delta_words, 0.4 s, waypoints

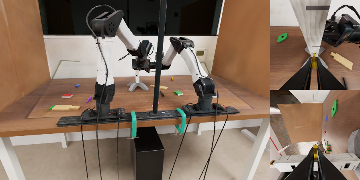R 19 218 1083, -99 1 -13, 2 100 -3, 9. L 24 214 986, -11 56 82, 99 -2 14, 12. Camera 378, 0 36 93, 100 0 0

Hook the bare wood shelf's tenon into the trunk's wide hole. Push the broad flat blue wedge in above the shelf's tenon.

R up 17 away 2 tipaway 2 cw 1 tipleft 1 open 37 L right 9 up 22 away 12 tipaway 4 tipright 2 open 38
